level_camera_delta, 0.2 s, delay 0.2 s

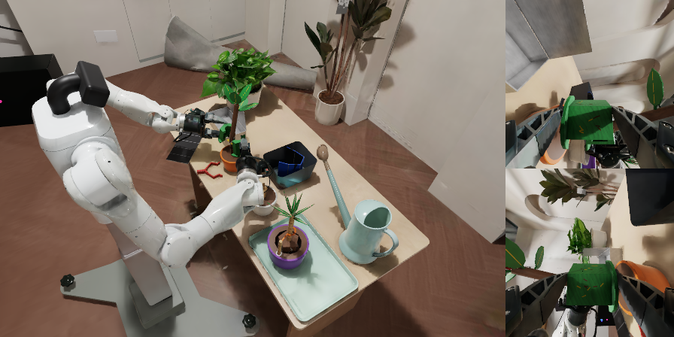R -34 930 948, -7 7 99, 6 100 -7, 68. L -119 933 1066, 99 13 -6, 12 -98 -17, 68. Camera 1082, 0 74 67, 100 0 0

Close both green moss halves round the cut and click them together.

R501499505508498507489 L498497490486498491489
